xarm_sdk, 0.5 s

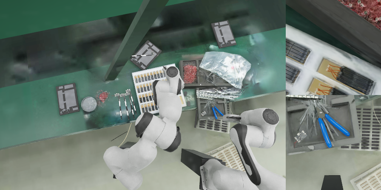R 328 -311 317, -1 -1 -100, 0 -100 1, 78. L 601 48 88, 14 -17 -98, -70 -71 2, 52. Camera 203 229 1365, 20 2 -98, 12 -99 1
right.set_servo_cartesian([328.4, -311.1, 317.1, 179.3, 0.4, 0.0])
right.set_gripper_position(849)
left.set_servo_cartesian([601.4, 47.9, 88.1, 178.7, -12.6, -44.4])
left.set_gripper_position(567)

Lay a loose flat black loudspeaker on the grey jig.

left.set_servo_cartesian([522.6, -3.4, 89.1, 180.0, -10.6, -63.9])
left.set_gripper_position(574)
